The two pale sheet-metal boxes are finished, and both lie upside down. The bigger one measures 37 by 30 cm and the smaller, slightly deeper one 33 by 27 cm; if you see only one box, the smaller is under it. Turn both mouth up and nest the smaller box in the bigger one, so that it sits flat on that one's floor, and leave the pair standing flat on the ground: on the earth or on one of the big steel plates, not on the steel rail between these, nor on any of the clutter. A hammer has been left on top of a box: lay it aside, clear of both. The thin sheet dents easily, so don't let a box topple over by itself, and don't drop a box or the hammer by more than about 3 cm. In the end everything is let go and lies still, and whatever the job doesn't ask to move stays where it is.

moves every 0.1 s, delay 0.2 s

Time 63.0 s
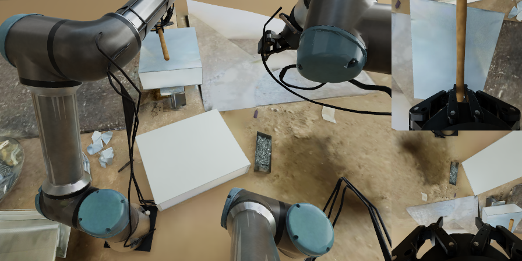C554 R560583369506588548401501511087 L458619479495598521403500477022

L479502493500497500490
L479503492
L478503492
L477503491500497500490
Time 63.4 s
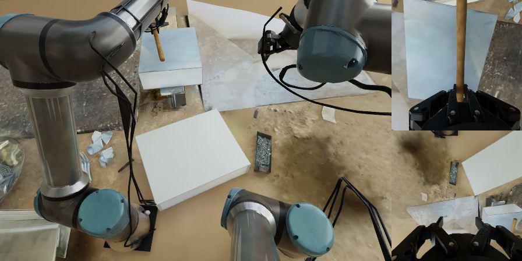C554 R560583369506588548401501511087 L453619478495598521403500475022

L476503491
L476503491501497500490
L476503492
L479503493
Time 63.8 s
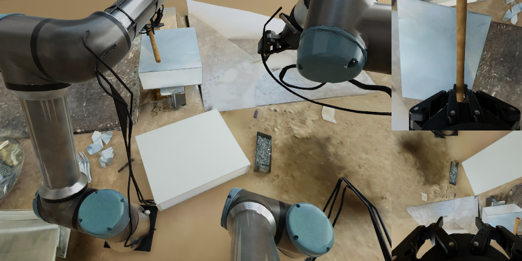C554 R560583369506588548401501511087 L447619476495598521404500473022

L479503493500498500490
L478503492500497500490
L477503492
L476503491
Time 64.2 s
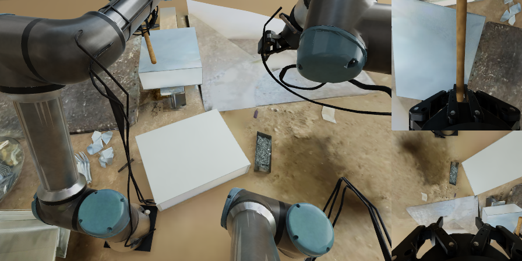C554 R560583369506588548401501511087 L442619474494598521404500471022

L476503491500497500490
L476503491
L476503491500497500490
L479502493
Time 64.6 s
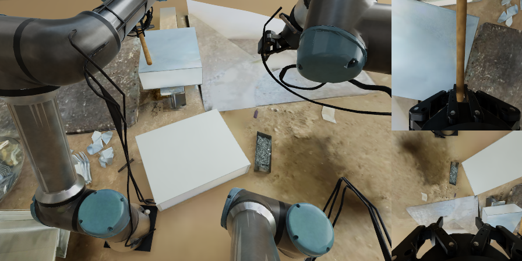C554 R560583369506588548401501511087 L437619472494598521405500469022

L479502493501498500490
L478502492501498500490
L477503492501497500490
L476503491
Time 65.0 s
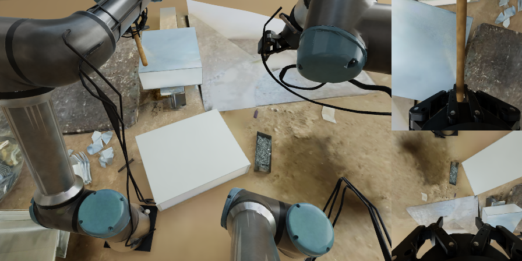C554 R560583369506588548401501511087 L432619471493598521405501467022

L476503491
L476503491500497500490
L476503491
L479503492
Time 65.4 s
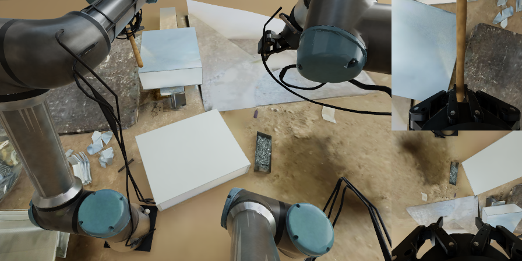C554 R560583369506588548401501511087 L426619469493597522406501465022

L479503492500498500490
L479503492500498500490
L478503492500497500490
L477503492
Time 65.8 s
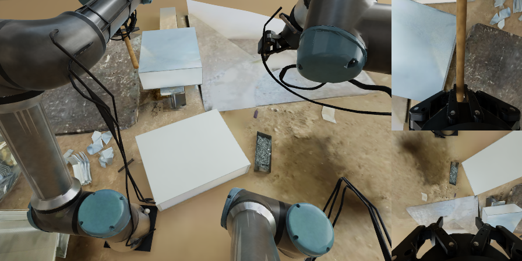C554 R560583369506588548401501511087 L421619467493597521407501464022

L476503492500497500490
L475503491
L475503491501497500490
L478503492
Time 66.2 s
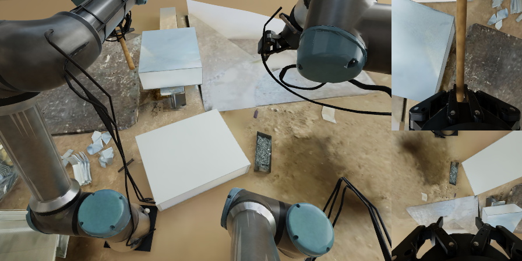C554 R560583369506588548401501511087 L416619465492597521408501462022

L479504492
L479504492500498500490
L478505492500497500490
L477505491
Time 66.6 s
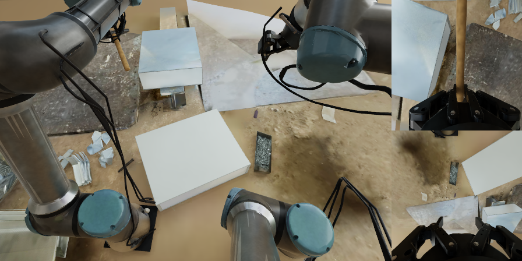C554 R560583369506588548401501511087 L410619464492597522408501460022

L476505491500497500490
L476505491
L476505491500497500490
L479505492
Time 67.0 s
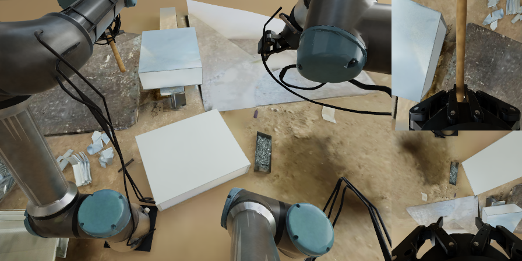C554 R560583369506588548401501511087 L405620462491597522409501458022

L479507492500497500490
L480508492
L479510492501497500490
L478511492
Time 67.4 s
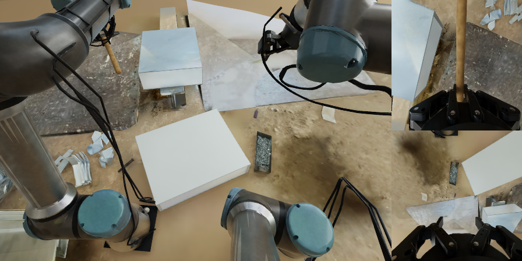C554 R560583369506588548401501511087 L400620460491597522410501456022

L478512491501497500490
L478512491500497500490
L478512491500497500490
L481511492
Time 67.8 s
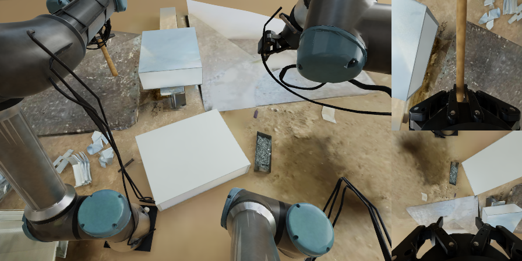C554 R560583369506588548401501511087 L395622458490597522411502454022

L482513493500497500490
L483515493
L483517493501497500490
L483519493501497500490
